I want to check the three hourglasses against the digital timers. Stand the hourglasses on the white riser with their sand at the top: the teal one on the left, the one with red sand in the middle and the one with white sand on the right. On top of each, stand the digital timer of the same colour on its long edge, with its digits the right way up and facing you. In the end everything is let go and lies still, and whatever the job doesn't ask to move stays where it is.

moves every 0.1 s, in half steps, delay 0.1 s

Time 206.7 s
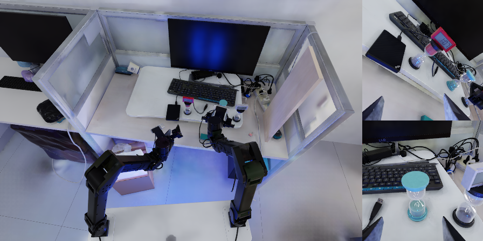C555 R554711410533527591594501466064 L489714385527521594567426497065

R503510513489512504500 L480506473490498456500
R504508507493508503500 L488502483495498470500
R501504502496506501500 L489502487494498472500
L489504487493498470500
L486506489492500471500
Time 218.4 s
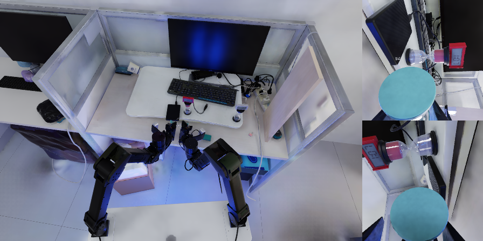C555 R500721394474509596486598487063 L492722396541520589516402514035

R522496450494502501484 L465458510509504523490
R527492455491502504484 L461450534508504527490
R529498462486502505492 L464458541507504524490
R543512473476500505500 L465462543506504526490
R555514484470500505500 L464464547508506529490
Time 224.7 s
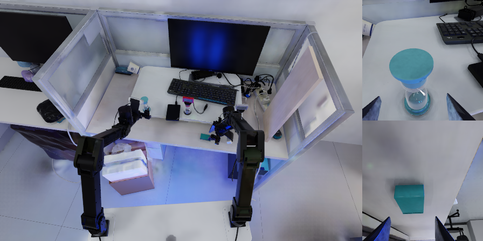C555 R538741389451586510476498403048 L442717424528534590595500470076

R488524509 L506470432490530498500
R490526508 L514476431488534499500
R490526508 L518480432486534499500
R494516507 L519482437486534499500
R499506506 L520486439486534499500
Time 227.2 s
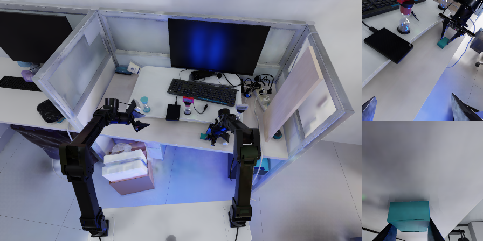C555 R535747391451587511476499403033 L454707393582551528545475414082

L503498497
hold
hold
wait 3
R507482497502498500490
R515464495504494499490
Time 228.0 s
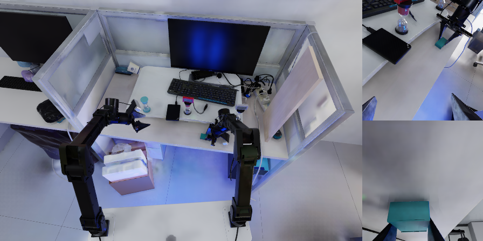C555 R535747391451587511476499403033 L454706392582550527544474414082

R520452494516484502490
R523448497528474502490
R511446498534466504490
R498442500536464502490
R481440502536464502490
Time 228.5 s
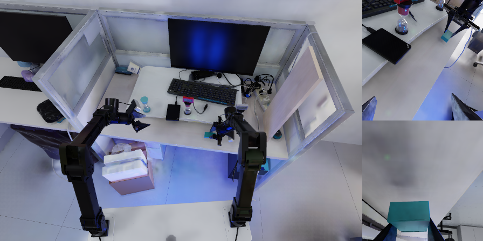C555 R540739389450585515488510401033 L454706392582550527544474414082

R472442504536466504490
R464450506536466502490
R459454507538466503490
R455458508539466501490
R453458509539466501490
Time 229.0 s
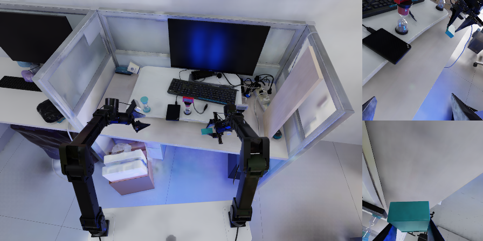C555 R534728389445580524515537408033 L454706392582550527544474414082

R453462509539466501490
R453464509539466501490
R453468509541468501490
R450468511541468501490
R450470511543468500490
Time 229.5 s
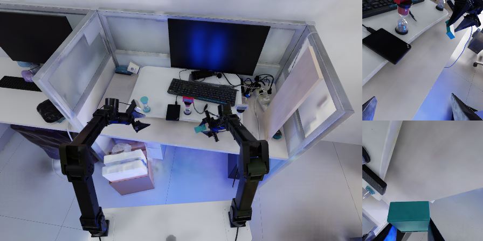C555 R524722390439573530535559427033 L454706392582550527544474414082

R452470511543468500490
R452472511543468500490
R452472511543468500490
R452474511544468498490
R453474509544470498490
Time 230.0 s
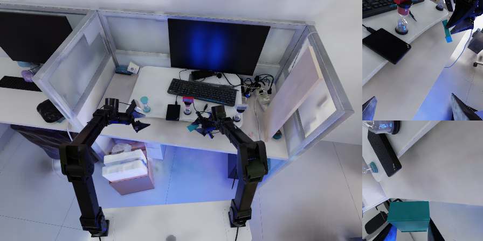C555 R514719391433566535551574456033 L454706392582550527544474414082

R453476509546470498490
R455476510545470500490
R454476512546472498490
R456480510546472498490
R457484508546472498490
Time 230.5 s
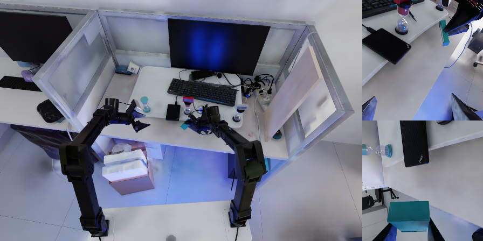C555 R505717392427557539559581491033 L454706392582550527544474414082

R459486509544472498490
R470484507531480499490
R472486506529484499490
R474486506529484499490
R474488506531484499490
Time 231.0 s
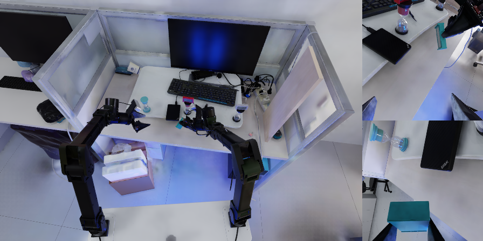C555 R499716393424551540560578516033 L454706392582550527544474414082

R482488506522488501490
R483488504520488501490
R479488503522486501490
R475488502527486500490
R477488503527486500490
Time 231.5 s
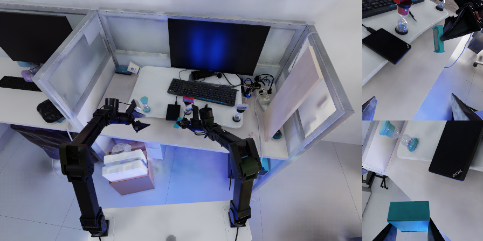C555 R495716394421547540560573533033 L454706392582550527544474414082

R483486504520490501490
R489488504512494501490
R491490502508494502490
R493490503505496503490
R493488503505496503490
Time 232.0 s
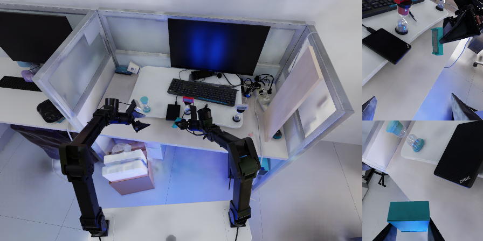C555 R493716394420544540559569542033 L454706392582550527544474414082

R493486503505496503490
R495490503505498503490
R497494503
hold
hold
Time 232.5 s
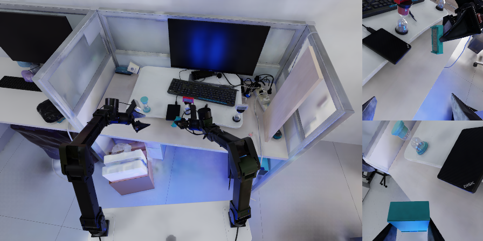C555 R492714395419542541557569545033 L454706392582550527544474414082

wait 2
R488500499515492497490
R477498501530484495490
R469498501538480495490
R469496503542480495490
R472496504544482496490
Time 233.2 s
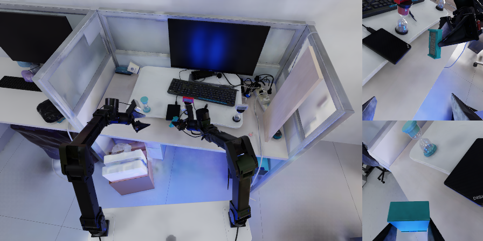C555 R488714395416537539554559560033 L454706392582550527544474414082

R472496504545482494490
R473496502545482494490
R473496502545482494490
R474492504544482496490
R474492504546482496490
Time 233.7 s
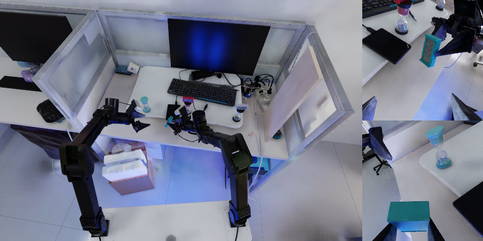C555 R482715396412528537545533583033 L454706392582550527544474414082

R476492505546484496490
R477492503546484496490
R477490503546486496490
R479492503546486496490
R479492503546486498490
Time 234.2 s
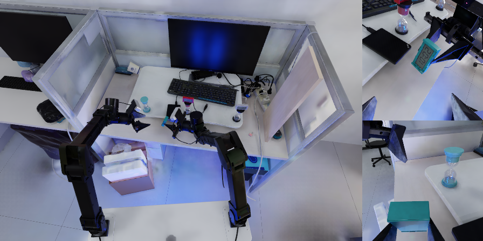C555 R477714396408519533534501594033 L454706392582550527544474414082

R481492502546488498490
R481492502548488499490
R481492502548488499490
R483492502548488499490
R483492502546490498490
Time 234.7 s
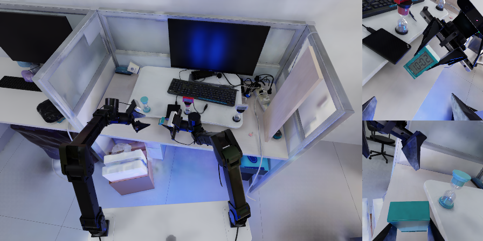C555 R472714397404509528524468592033 L454706392582550527544474414082

R483492502546490498490
R485492501548490499490
R487494501547492501490
R487494501547492501490
R487492501547494501490
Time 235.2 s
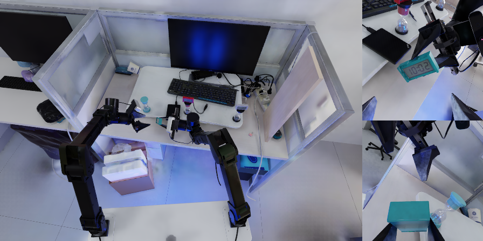C555 R469713397402501521516437576033 L454706392582550527544474414082

R489492502547494501490
R489492502547494503490
R491494502545494502490
R489492502543494502490
R487492503541496501490
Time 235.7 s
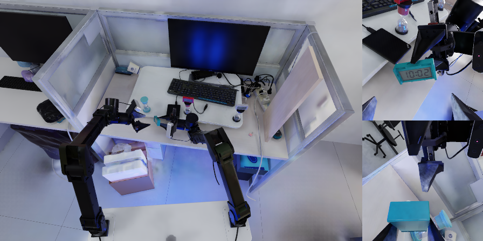C555 R466712397401494514512414550033 L454706392582550527544474414082

R489494504531498501490
R493496503516500502490
R498496501
hold
hold
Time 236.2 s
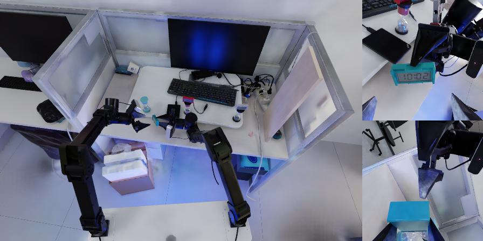C555 R465711397401491510512407535033 L454706392582550527544474414082

hold
hold
hold
hold
hold
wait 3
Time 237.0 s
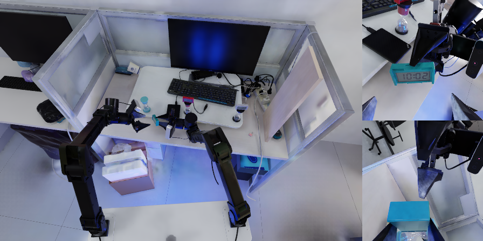C555 R464710397401491511512407535033 L454706392582550527544474414082

L511508505502496499500
L524514510504494499500
L527514515504492499500
L525510516506492501500
L511506513504494501500
L507506512
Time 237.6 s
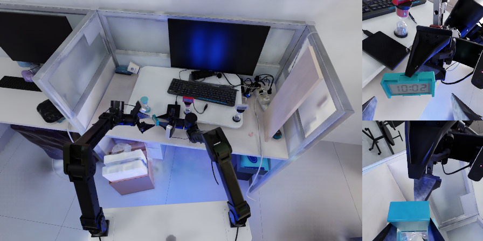C555 R464711397401491511512407535033 L460709394582548530545476414082

L510510511
L512512511
L512512511
L510510511
L509510512
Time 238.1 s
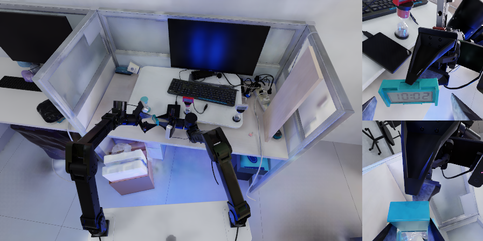C555 R464711397401491511512407535033 L463711395582548530546476415082

L508508510
L504506509
L498504508
L497504505
L499502506
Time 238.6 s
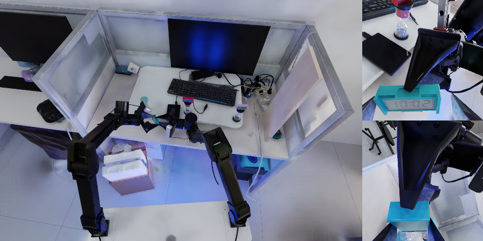C555 R464711397401491511512407535033 L464712396582548530546476415082

L499502506501496502466
L497504505501496502466
L497502503500498502479
L500502502500500502487
L500502502500500502487
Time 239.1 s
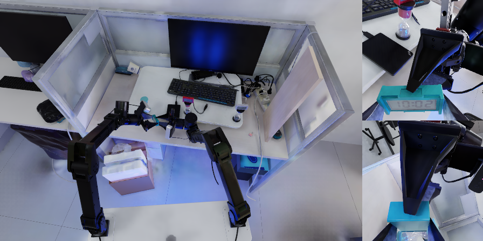C555 R464711397401491511512407535033 L464712396582548531547476415062

L500502502500498502487
hold
R500500500500500500523
R500500500500500500523
R500500500500500500517
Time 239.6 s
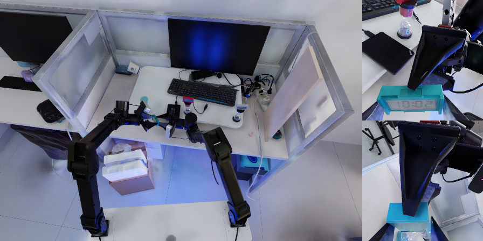C555 R464711397401491511512407535039 L464712397581549532548477415062

L503496497
R523502497 L486488497503496497490
R544504496 L472478498505488497490
R562502490496504501500 L463460518511478498490
R569500487491508502500 L455450543514470501490
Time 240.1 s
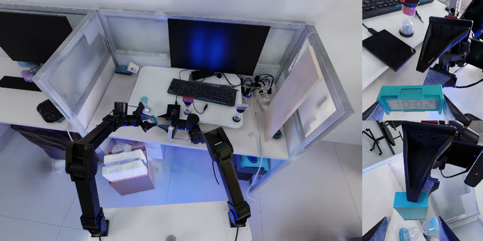C555 R467712396401491511512407536055 L462712396580549534550476417062

R556490472482516506500 L458454556514466503490
R540480454475520509500 L462460557512466503490
R526472451475524511500 L470460559514466501490
R521470456475526511500 L471460561516466502490
R516474459473528510500 L474464560516466502490
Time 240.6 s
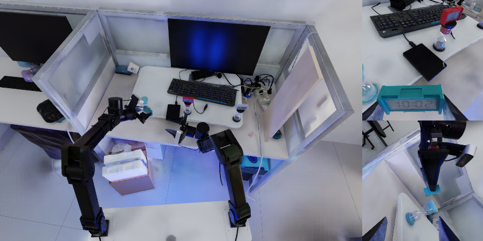C555 R480709388404490526521414546055 L454705407568547557570484430062

R513476462473528510500 L476470558514466501490
R510480465475528511500 L479480555512466501490
R512482468475528511500 L480480551512466501490
R511484472474528513500 L480480549514466501490
R510488474473528512500 L481482547514466501490
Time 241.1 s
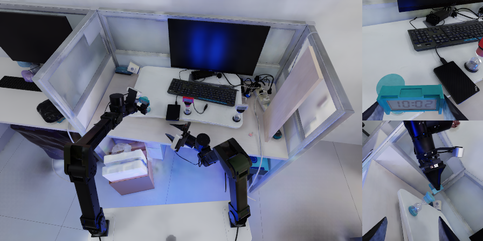C555 R483702377414490549540427555055 L448699420547542578587493451062

R509494478473528512500 L484486543514466501490
R510496482474528513500 L485488540514466501490
R508500492482518508500 L488488526512476501490
R508502494484518508500 L489490522512476501490
R506502491481520510500 L489492522512476501490
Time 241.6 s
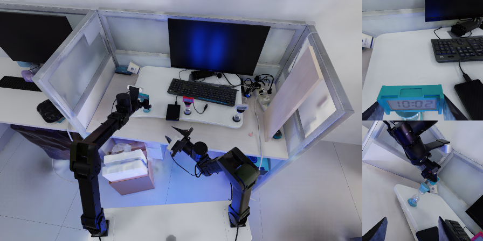C555 R484699372426492566557440557055 L446698427528536589596498471062

R504502491484518508500 L487496520510478500490
R508502494486516507500 L490498516510476500490
R508504494488516507500 L490496516512472501490
R506504493490512506500 L491496514512476501490
R505504497493506503500 L491500510510478500490
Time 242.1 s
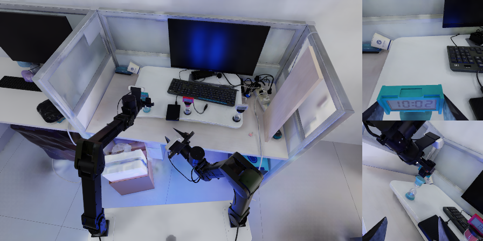C555 R485698370435494576568449553055 L445700431511531595599500488062

R502506500 L492502508510478500490
R500506500 L490502506508484500490
R500506500 L491498502504492499490
R500506500 L496494501
R500504500 L496494501
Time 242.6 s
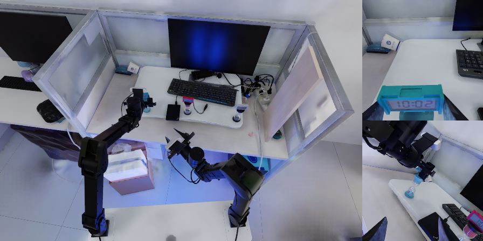C555 R486698369437495577569451553055 L444701432502527596600501497062

R500504500 L496494501
L496494501
L498494501
L498496501
hold
hold
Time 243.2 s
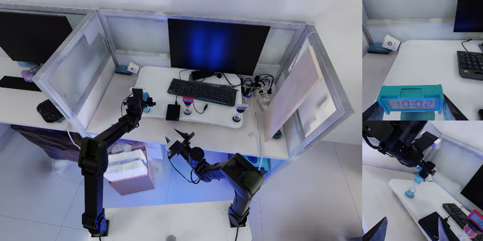C555 R486699369437495577569451553055 L444701432501526597600501498062

L502506499500498502490
L507512497
L504514499
L504520499497500503490
L502522499
L500516500
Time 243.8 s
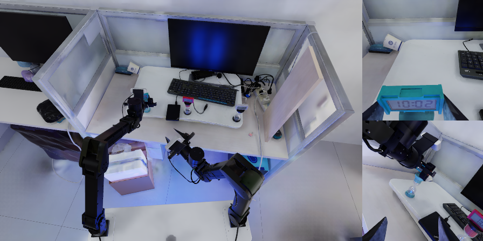C555 R486699369437496577569451553055 L444702432500526597600502500062

L500516500
L500516500
L500514500
L502510500
L500506500
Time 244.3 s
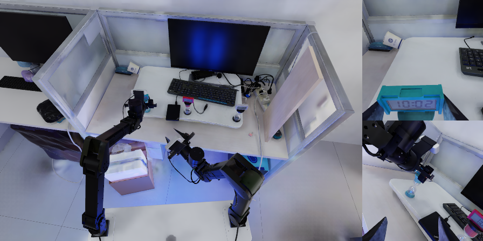C555 R486699369437496577569451553055 L444704432499526596600502500062

L500506500
L500506500
L500508500
L500506500498500501521
L500504500498500500521
L500502498498500500515
hold
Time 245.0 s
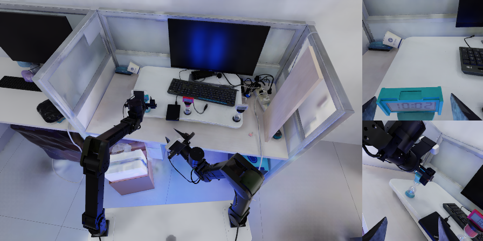C555 R486699369437496577569451553055 L444705432499527596600502500081

hold
hold
hold
hold
hold
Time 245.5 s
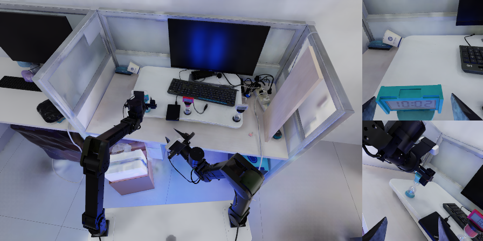C555 R486699369437496577569451553055 L444706432499527596600503500081

L500494484
L499488467
L500478455
L501472453
L498478454
L498484456
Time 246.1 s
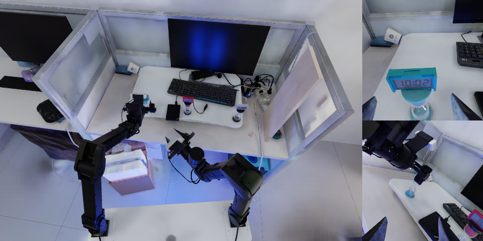C555 R486699369437496577569451553055 L445704423500529596600503499081

L495488458
L495488460
L494488466
L495488470
L496490483
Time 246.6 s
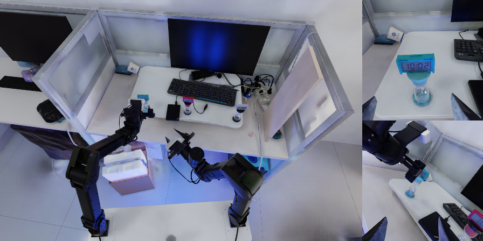C555 R486699369437496577569451553055 L444702413500528596600503499081

L495492485
L496494483
L497494485
L497492487
L495492486
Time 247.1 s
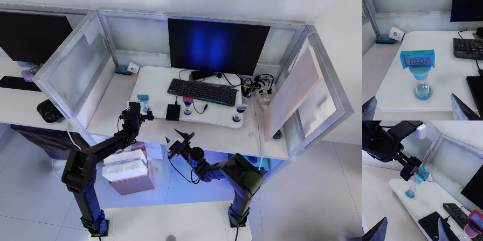C555 R486699369437496577569451553055 L443701409500528596600503499081

L497492487
L497494487
L497494487
L496496489
L499494496
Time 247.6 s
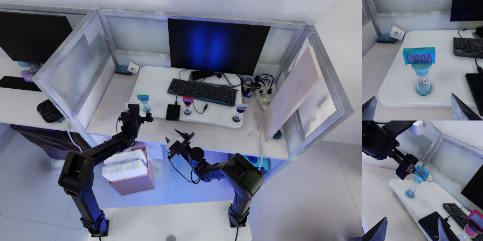C555 R486699369437496577569451553055 L442701406500528596600503499081

L500496498
hold
hold
L498496500
L498496500
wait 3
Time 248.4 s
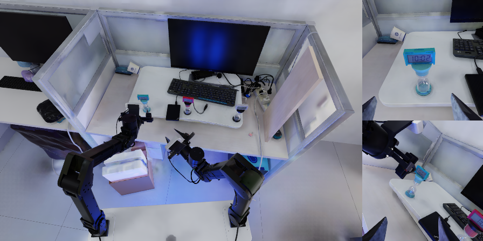C555 R486699369437496577569451553055 L443700406500527596600502500081

hold
hold
hold
hold
hold
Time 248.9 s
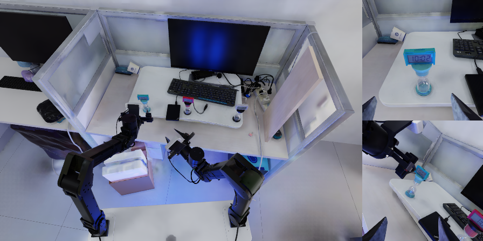C555 R486699369437496577569451553055 L443700406500527596600502500081

hold
hold
hold
hold
hold
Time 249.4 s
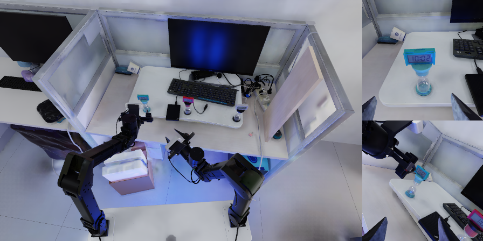C555 R486699369437496577569451553055 L443700406500527596600502500081

hold
hold
hold
hold
hold
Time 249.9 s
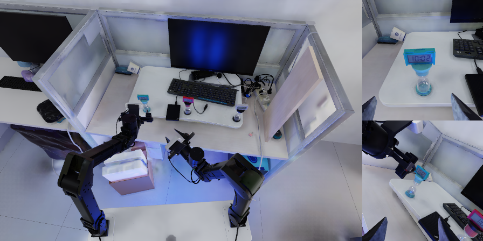C555 R486699369437496577569451553055 L443700406500527596600502500081

done
